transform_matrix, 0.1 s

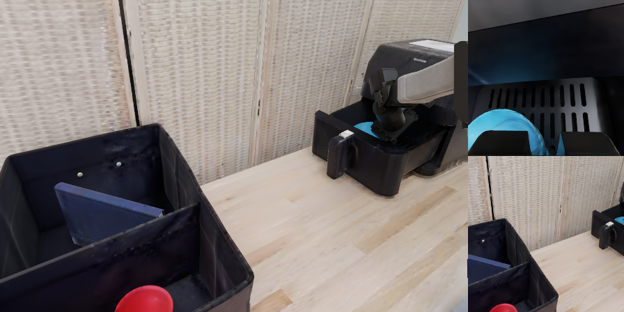R 417 -344 77, 13 -77 -62, -97 2 -23, 4. Camera -9 461 491, 72 -48 -50, -54 -84 2
matrix: -0.192 -0.972 0.133 0.417 -0.632 0.018 -0.774 -0.344 0.751 -0.233 -0.618 0.077; gripper: 0.004

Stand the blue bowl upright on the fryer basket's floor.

gripper: 0.044
